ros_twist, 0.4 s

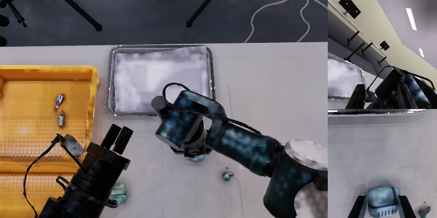R 354 -99 28, -2 -21 -98, -8 -97 21, 46. L 332 88 252, 89 -44 13, -38 -55 74, 47. Camera 131 -6 860, 39 -1 -92, -1 -100 0

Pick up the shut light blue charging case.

right_twist: {linear: {x: 0.001, y: 0.006, z: -0.001}, angular: {x: 0.00, y: 0.00, z: 0.00}}
right_gripper: {position: 0.046}
left_twist: {linear: {x: 0.000, y: 0.000, z: 0.000}, angular: {x: 0.00, y: 0.00, z: 0.00}}
left_gripper: {position: 0.048}
